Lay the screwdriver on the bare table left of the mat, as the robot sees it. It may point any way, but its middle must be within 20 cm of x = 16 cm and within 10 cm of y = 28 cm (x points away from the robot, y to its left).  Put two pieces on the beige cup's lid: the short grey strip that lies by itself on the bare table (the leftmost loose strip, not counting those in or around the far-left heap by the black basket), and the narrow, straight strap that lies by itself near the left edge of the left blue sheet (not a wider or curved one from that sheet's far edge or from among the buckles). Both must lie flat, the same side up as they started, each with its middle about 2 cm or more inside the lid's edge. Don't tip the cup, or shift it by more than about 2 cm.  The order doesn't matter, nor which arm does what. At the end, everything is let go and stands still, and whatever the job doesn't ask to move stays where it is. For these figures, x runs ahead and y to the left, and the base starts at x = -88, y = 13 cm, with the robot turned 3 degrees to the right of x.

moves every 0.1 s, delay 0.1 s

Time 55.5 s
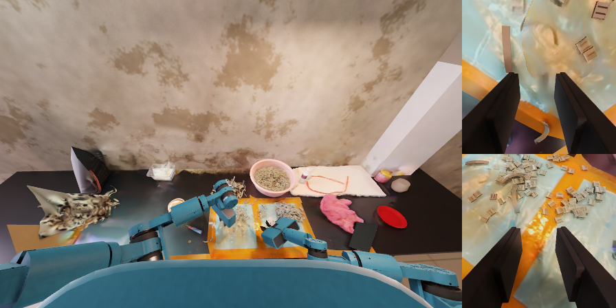C541 R541696340464576554583500556029e639636274 L490705349500600500565500424028e431628302 E500541

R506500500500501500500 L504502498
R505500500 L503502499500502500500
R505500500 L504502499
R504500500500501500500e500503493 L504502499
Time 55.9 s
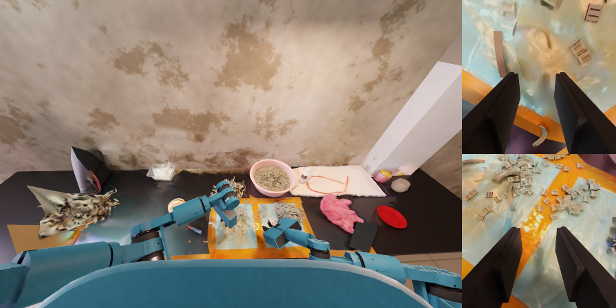C541 R543696340465576554584500555029e641636273 L492705349500600500563500422028e433628302 E500541

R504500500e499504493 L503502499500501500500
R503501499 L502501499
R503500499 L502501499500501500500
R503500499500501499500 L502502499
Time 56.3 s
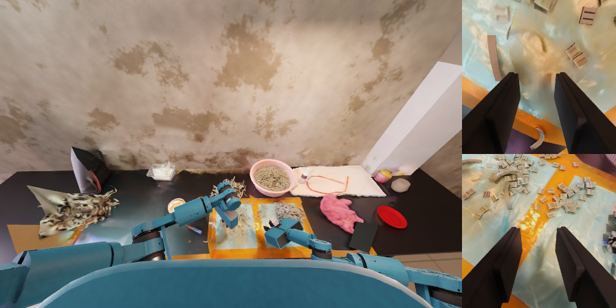C541 R545696340465576554584500554029e641636271 L493706348500600500562500422028e434627301 E500541

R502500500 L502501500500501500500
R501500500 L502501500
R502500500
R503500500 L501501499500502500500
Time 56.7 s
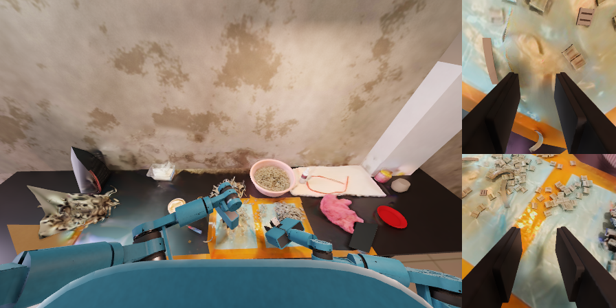C541 R546696340466577555585499553029e642636270 L493707348500600500562500421028e434627301 E500541

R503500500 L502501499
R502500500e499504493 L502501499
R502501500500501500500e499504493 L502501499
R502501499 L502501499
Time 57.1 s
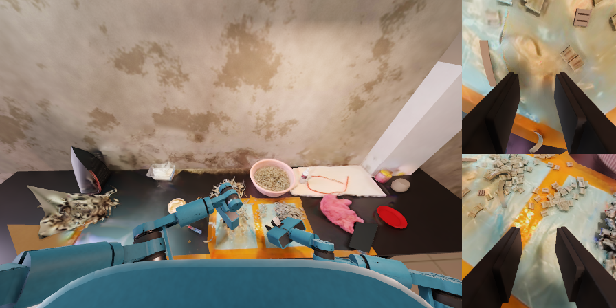C541 R547695340466576555585499553029e642637269 L494707348500600500560500420028e435627301 E500541

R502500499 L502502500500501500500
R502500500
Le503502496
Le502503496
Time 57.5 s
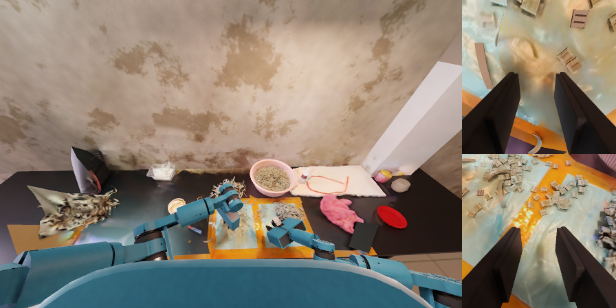C541 R548695340467576555585499552029e642637269 L495707348500600501559501420028e436627301 E500541

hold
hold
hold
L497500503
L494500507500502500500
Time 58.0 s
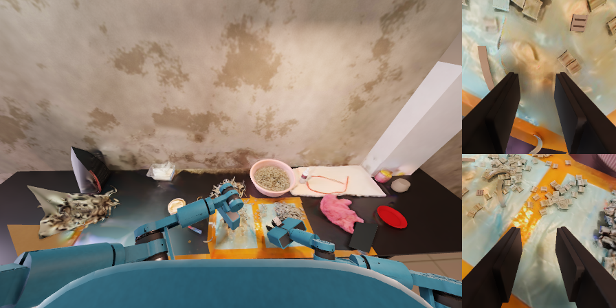C541 R548695340467576555585499552029e642637269 L495707348501600501559500420028e436627301 E500541

L493500508
L493500508
L494500507500501500500
L495499506
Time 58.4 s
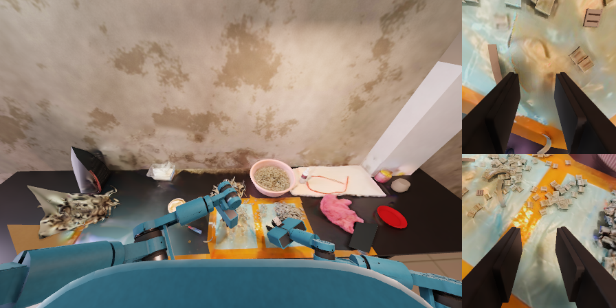C541 R548695340467576555585499552029e642637269 L492707351501600500557500418028e435626302 E500541

L496500505500501500500
L497500504
L496500504
L497500504500501500500
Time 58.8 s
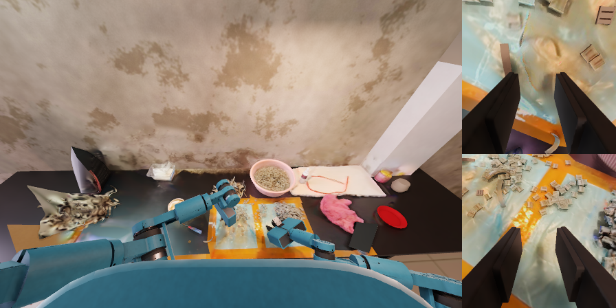C541 R548695340467576555585499552029e642637269 L491707352501600500557500418028e434625303 E500541

L497500504
L497500504
L497500503
L498500502500501500500
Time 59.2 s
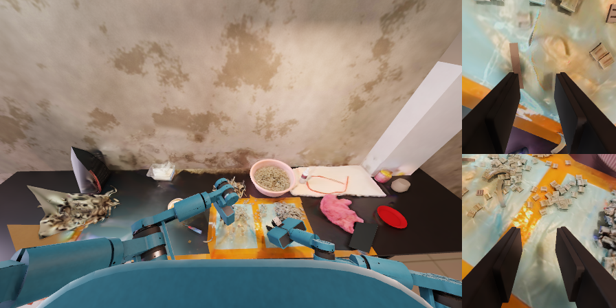C541 R548695340467576555585499552029e642637269 L489707354500600500556500417028e433625304 E500541

L498500502
L498500503
L499500503
L499500502
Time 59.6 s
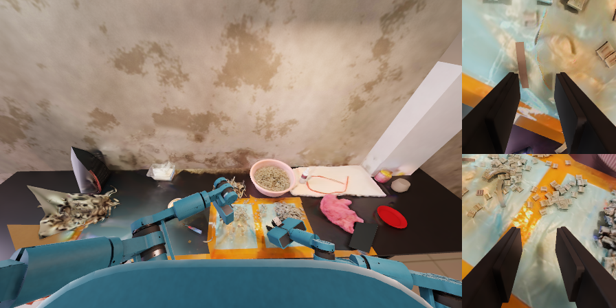C541 R548695340467576555585499552029e642637269 L488707355500600500555500417028e433624305 E500541

L498500501
L498500502500501500500
L499500502
L499500502
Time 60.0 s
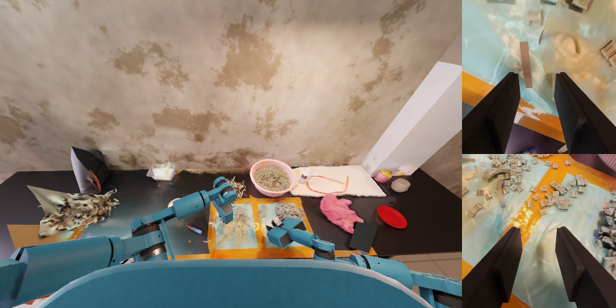C541 R548695340467576555585499552029e642637269 L488707356500600500555500416028e433624305 E500541

L498500502
L498500502
hold
L499500501500501500500
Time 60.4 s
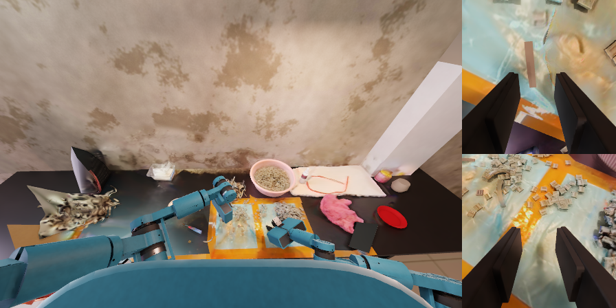C541 R548695340467576555585499552029e642637269 L487707356500600500555500416028e432624305 E500541

hold
hold
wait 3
L500503502500499500500
L501505503500498500500
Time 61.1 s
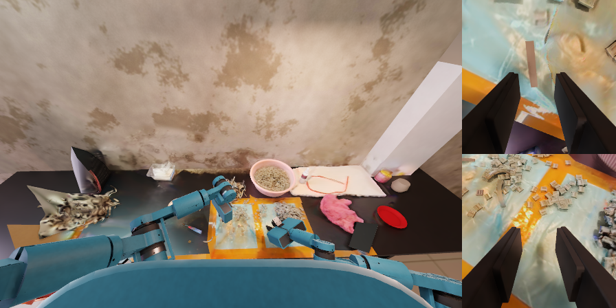C541 R548695340467576555585499552029e642637269 L487708357500600500555500416028e433623306 E500541

L501504503500497500500
L501504503
L501504502500498500500
L501503502500498500500
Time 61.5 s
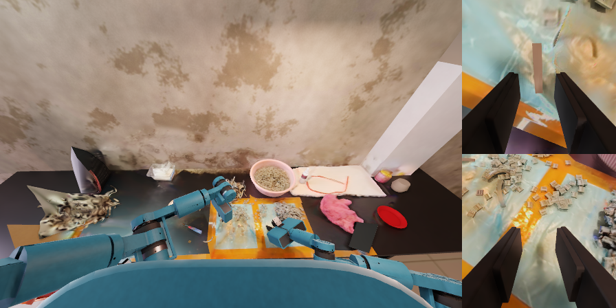C541 R548695340467576555585499552029e642637269 L487710358500600500557500418028e434622306 E500541

L501503502500498500500
L501503501
L501503501501498500500
L501502502
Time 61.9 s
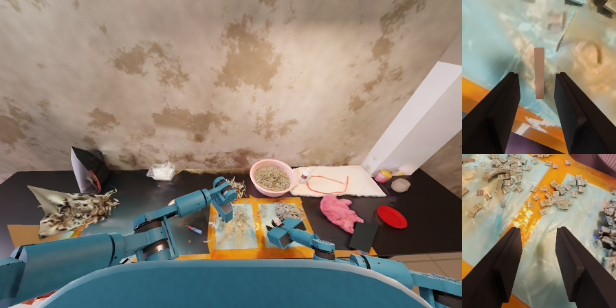C541 R548695340467576555585499552029e642637269 L487711359500600501560500420028e435621306 E500541

hold
L500501500500500500493
L500502500500500500493
L500503500
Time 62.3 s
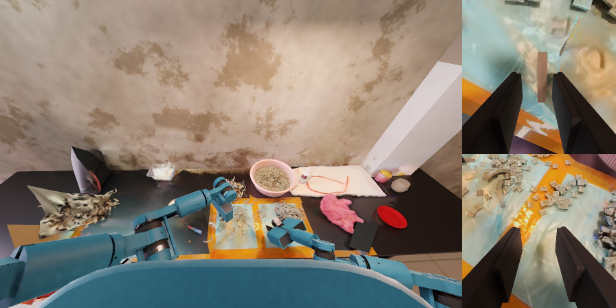C541 R548695340467576555585499552029e642637269 L487712359500600501560500420022e435621306 E500541

L500503500
L500503499
L500503500
L500502500500500500492e499497504
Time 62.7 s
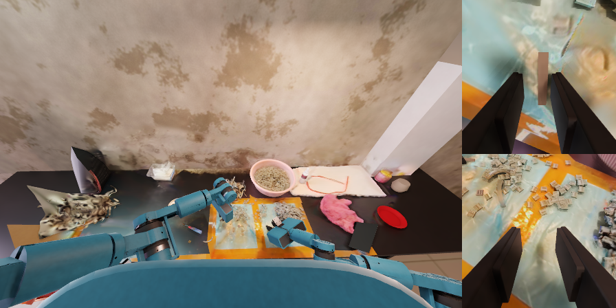C541 R548695340467576555585499552029e642637269 L487713359500600501560500420022e435621306 E500541

L500502500500500500492
hold
L500501500
L500502500
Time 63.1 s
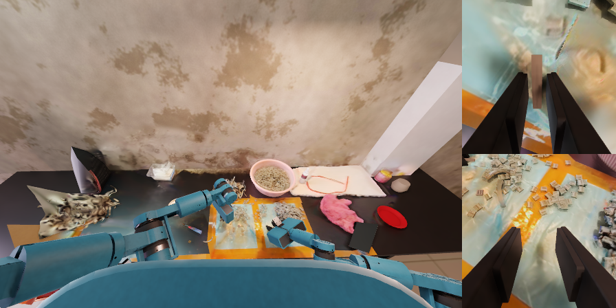C541 R548695340467576555585499552029e642637269 L488713359501600501560500420014e435621307 E500541

hold
hold
hold
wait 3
L500500501500500500493
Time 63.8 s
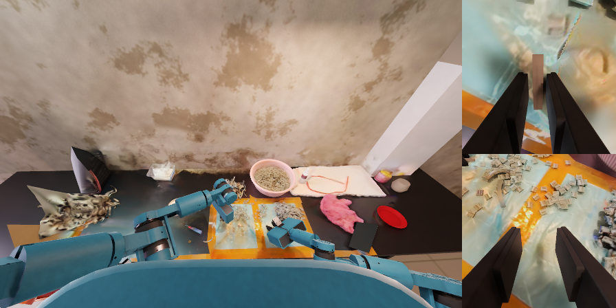C541 R548695340467576555585499552029e642637269 L488714359501600501560500420014e435621307 E500541

L501500500500500500493
L500500500
hold
hold
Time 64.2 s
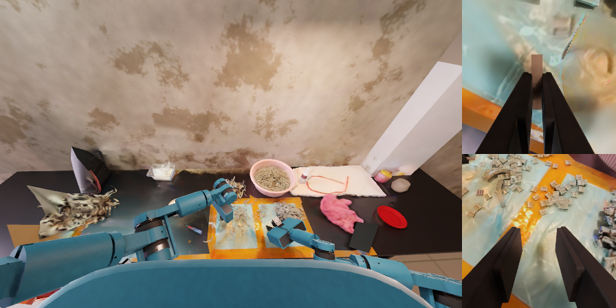C541 R548695340467576555585499552029e642637269 L488714359500600501560501420007e435621307 E500541

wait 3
L500498500
L500495500
L500490500
L500487500
L500487501
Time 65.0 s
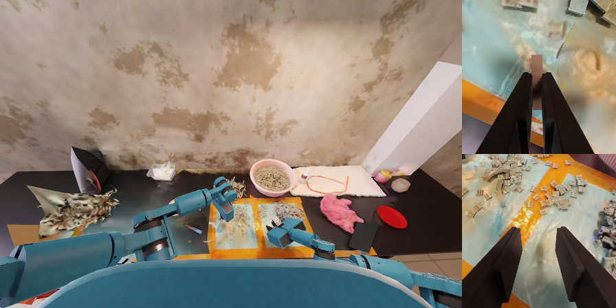C541 R548695340467576555585499552029e642637269 L488709359501600501560500420007e434621307 E500541

L500487501
L500488500
L500494500
hold
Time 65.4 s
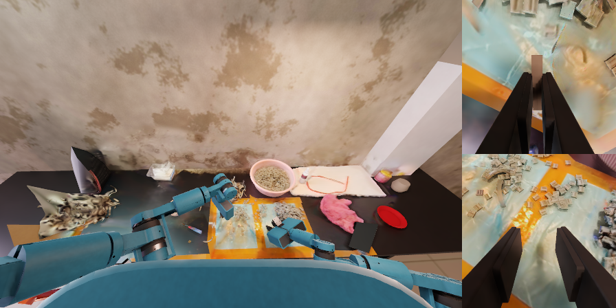C541 R548695340467576555585499552029e642637269 L488705359501600501560500420007e433621308 E500541

hold
hold
L495498501500498500500
L489497502500496500500
L487497503500496500500
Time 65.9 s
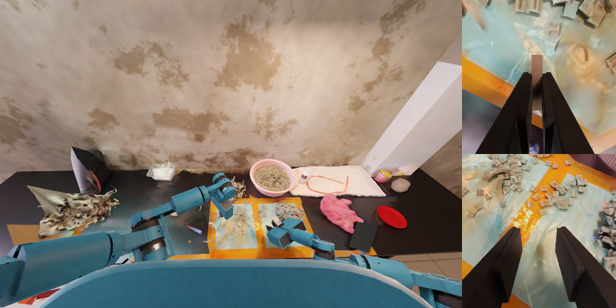C541 R548695340467576555585499552029e642637269 L486704360501600501562501422007e431622308 E500541

L487496503500495500500
L487496503500495500500
L487497503500496500500
L487497503500496500500
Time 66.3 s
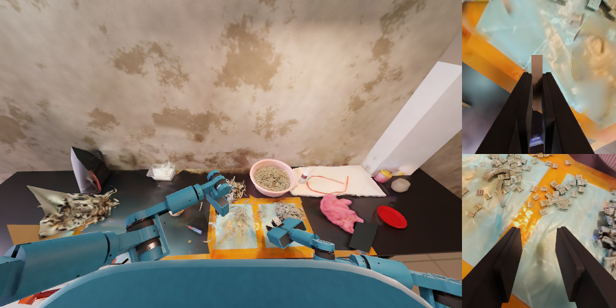C541 R548695340467576555585499552029e642637269 L480702362501600502567501426007e426623308 E500541

L490498502500497500500
L490498502500497500500
L488498502499495499500
L487498502499495499500
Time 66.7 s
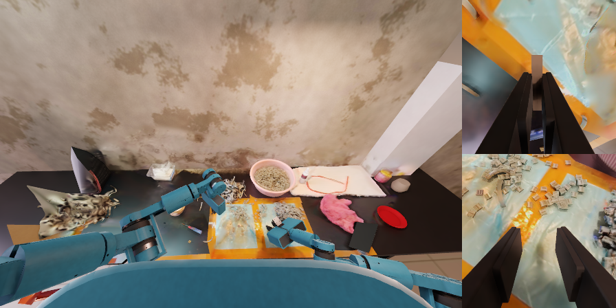C541 R548695340467576555585499552029e642637269 L475701363501600501572500430007e422625308 E500541

L487497503500496500500
L487498503500496500500
L487498503500495500500
L487498503500495500500
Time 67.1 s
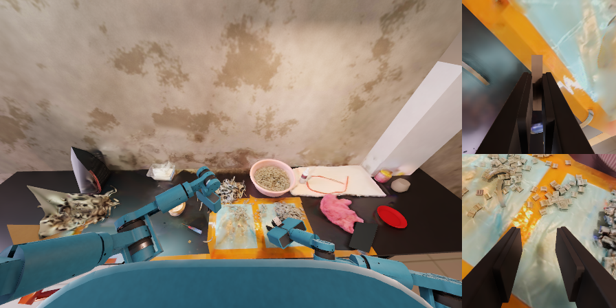C541 R548695340467576555585499552029e642637269 L470699364501600501577500436007e418626308 E500541

L491499502e489499504
L490499502500497500500e488499504
L487499503500495501500
L486499503500495500500
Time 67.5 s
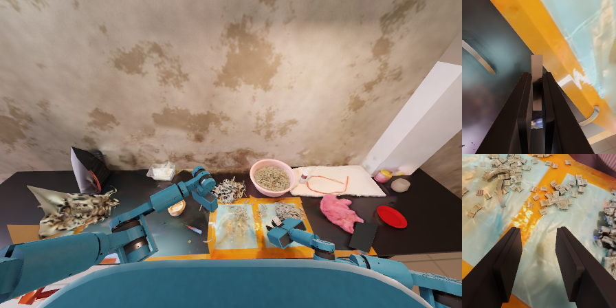C541 R548695340467576555585499552029e642637269 L465700364501600500580499440007e414626309 E500541

L487499503500496500500
L487500503500495500500
L487499503500495500500
L486499503500496500500
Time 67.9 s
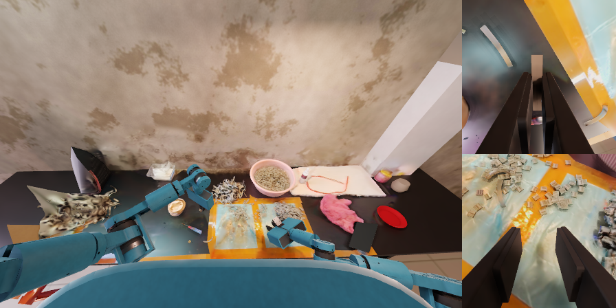C541 R548695340467576555585499552029e642637269 L459698366501600500584499446007e410627309 E500541

L491500502
L491500501500497500500
L488499502500495500500
L487500503500495500500e487498503
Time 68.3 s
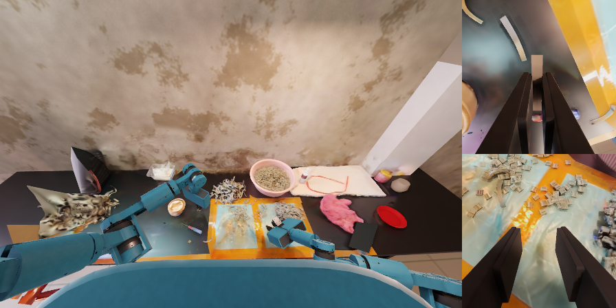C541 R548695340467576555585499552029e642637269 L454698367501600501587499451007e407627308 E500541

L487500503500496500500e487498503
L485499503500496500500
L486499503500495500500
L486500503500495500500
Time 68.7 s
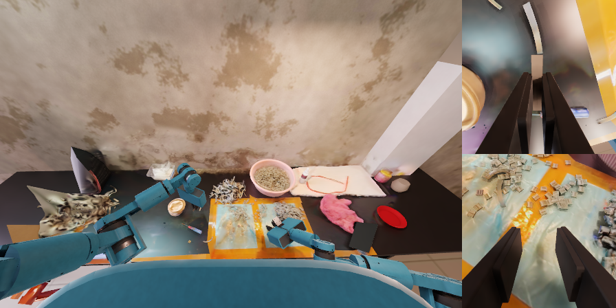C541 R548695340467576555585499552029e642637269 L449698368501600500590499457007e402627308 E500541

L492500502
L492500502500497500500
L488499502500496500500
L486499503500495500500
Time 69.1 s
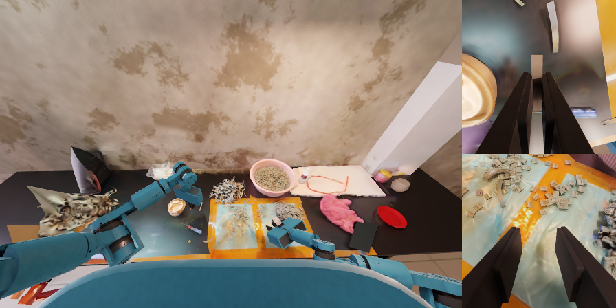C541 R548695340467576555585499552029e642637269 L444698369501600501593499462007e399627308 E500541

L487500503500495500500
L487500503500496500500
L487499503500496500500
L487500502500495500500
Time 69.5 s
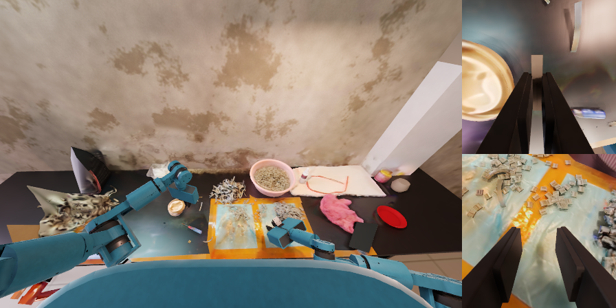C541 R548695340467576555585499552029e642637269 L438697371501600501595499469007e396628308 E500541

L491500502500497500500
L492500502500498500500
L492500502500497500500
L492500502500497500500
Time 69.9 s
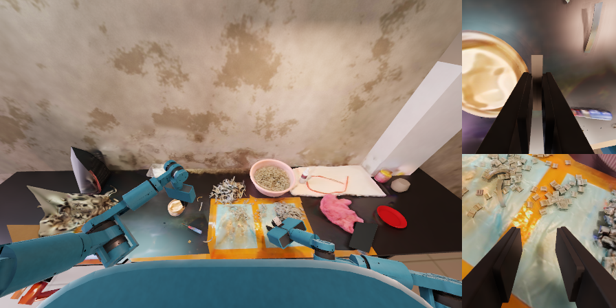C541 R548695340467576555585499552029e642637269 L434697371501600501596499474007e394628307 E500541

L492499502500497500500
L493499501
L494500501500498500500
L494500501
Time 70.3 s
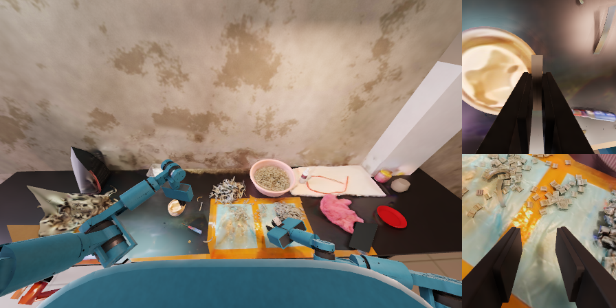C541 R548695340467576555585499552029e642637269 L431697372501600501597499477007e392628307 E500541

L495500501500498500500
L496500501
L496500501500498500500
L496500501
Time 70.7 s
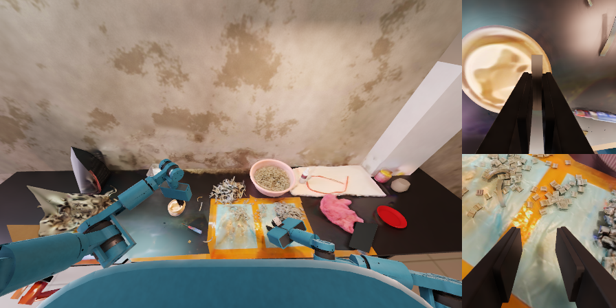C541 R548695340467576555585499552029e642637269 L429697372501600501598499480007e391628307 E500541

L497500501
L498500500500499500500
L497500500
L497500501
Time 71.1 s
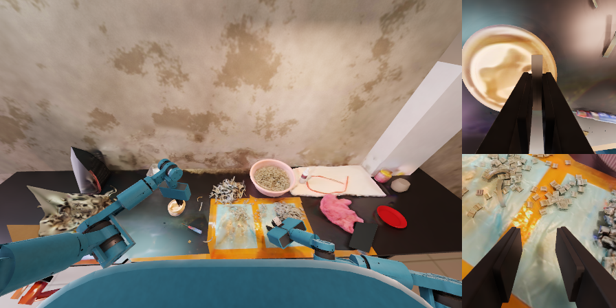C541 R548695340467576555585499552029e642637269 L428697373501600501598499481007e391628307 E500541

L498500501500499500500
L498500500
L498500500
L497500501500499500500
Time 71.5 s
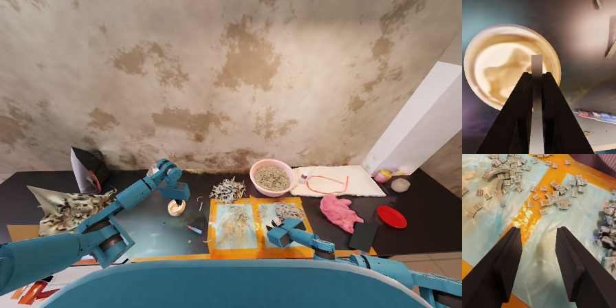C541 R548695340467576555585499552029e642637269 L427697373501600501598499482007e390628307 E500541

L498500501
L498500500
L498500500500499500500
L497500501
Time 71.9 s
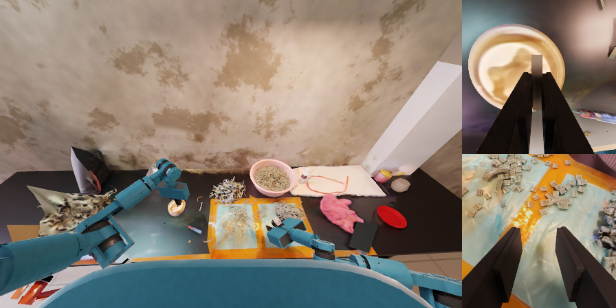C541 R548695340467576555585499552029e642637269 L426697373501600501599499483007e390628307 E500541

L498500501
hold
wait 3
L498505499500499500500
L497510499
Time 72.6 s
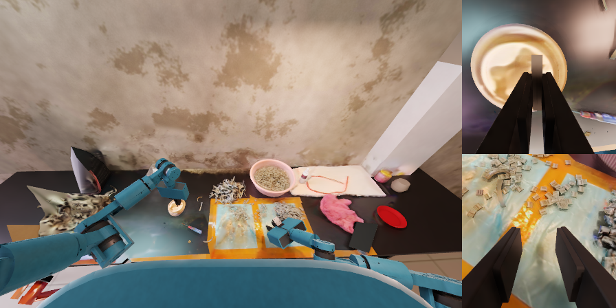C541 R548695340467576555585499552029e642637269 L426697373501600501599499484007e389628307 E500541

L498509499
L499508499
L500509499
L500505500
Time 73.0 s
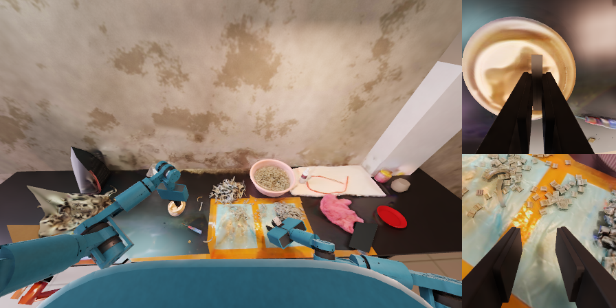C541 R548695340467576555585499552029e642637269 L425701373501600500599499485007e389628306 E500541

L500503500
L500504500
L500503500
hold
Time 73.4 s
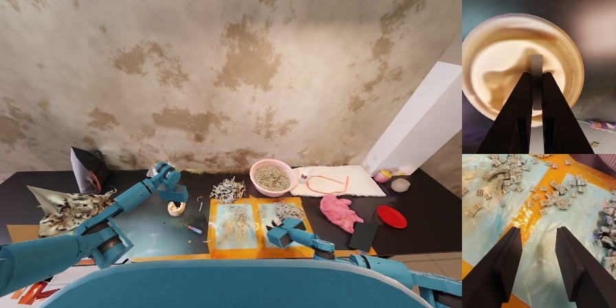C541 R548695340467576555585499552029e642637269 L424703373501600500599499485007e389629306 E500541

L500501500500500501508
L500500500500500501508
hold
hold
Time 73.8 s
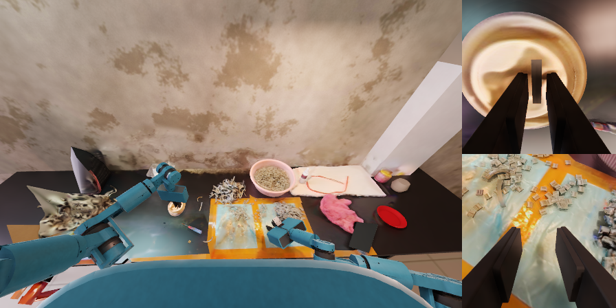C541 R548695340467576555585499552029e642637269 L424703373500600500599500485014e390629306 E500541

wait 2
L500496500
L500492500
L500490500
L500488500
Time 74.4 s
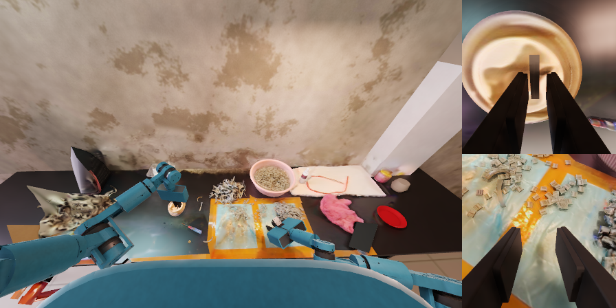C541 R548695340467576555585499552029e642637269 L425701372500600500599500485014e389629306 E500541

L500486501
L500490501
L500497501
hold
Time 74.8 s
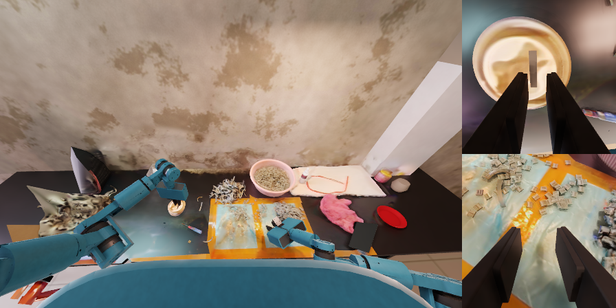C541 R548695340467577555585499552029e642637269 L425697372500600500599500485014e389628307 E500541

hold
hold
L501495503500500500540
L501490507500500500540
L502489509500500500540
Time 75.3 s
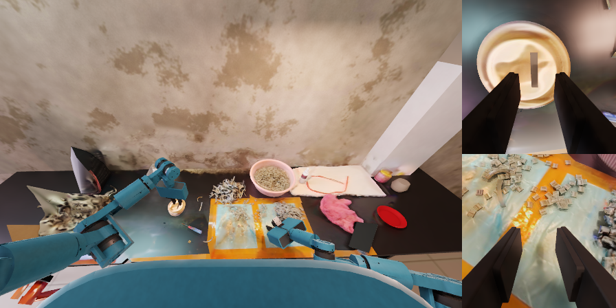C541 R548695340467577555585499552029e642637269 L424695374500600500599500485043e389626308 E500541

L502489509500500500528
L502489508500500500512
L501489509
L501489509
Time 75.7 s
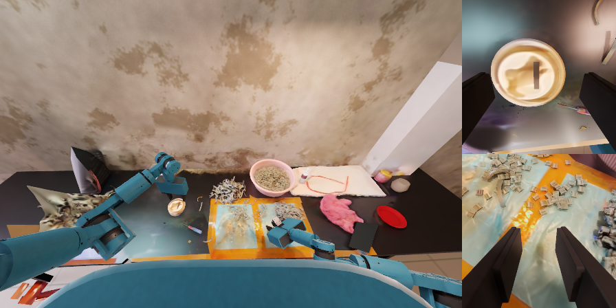C541 R548695340467576555585499552029e642637269 L425690377500600500599500485071e391623311 E500541

L501491507
L501496504
hold
hold
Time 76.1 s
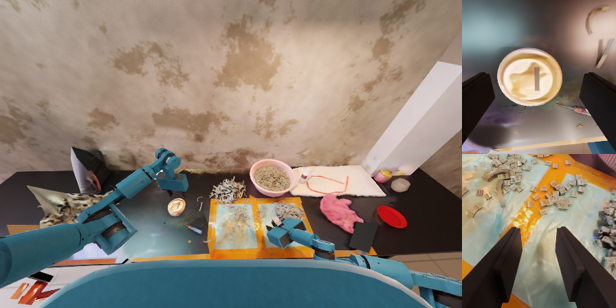C541 R548695340467577555585499552029e642637269 L425688379500600500599500485071e391621313 E500541

hold
hold
hold
hold
